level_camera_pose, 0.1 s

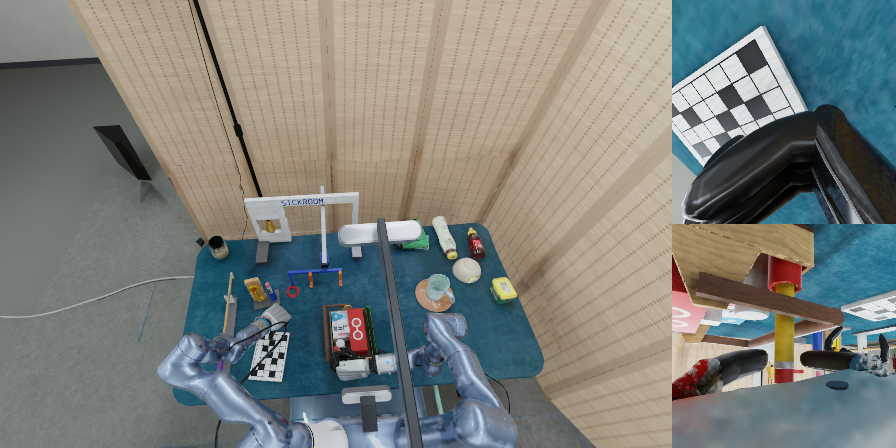R -30 1142 330, -45 56 69, -83 1 -55, 24, tips -6 96 115, -22 115 143, -25 79 89, -39 79 74, -58 82 68. L -258 1198 422, -2 96 -29, 53 25 81, 64, tips 6 83 133, 23 137 146, 24 77 86, 39 75 74, 56 75 66. Camera 1249, -2 79 62, 100 3 0
R493785332455556569417501445024t500500500i500500500m500500500r500500500l500500500 L436799355498596471553525581064t500500500i500500500m500500500r500500500l500500500

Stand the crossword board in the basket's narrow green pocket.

R498781328457558569415500447032 L436805355498596471553526581070t500501500i500499500
